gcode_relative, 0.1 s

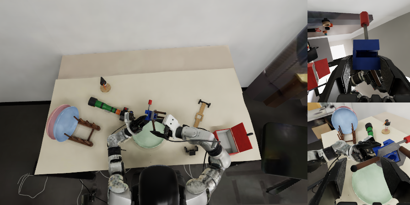R 280 -1 242, 37 85 -38, 89 -44 -12, 52. L 344 36 193, 38 -76 53, -19 50 85, 41. Camera 29 24 1023, 43 -3 -90, -3 -100 1

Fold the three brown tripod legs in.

T1 G91 G1 X2.8 Y-4.8 Z0.6 A0.1 B0.0 C0.2 S52.4
T2 G91 G1 X0.0 Y0.0 Z0.0 A0.0 B0.0 C0.0 S0.0
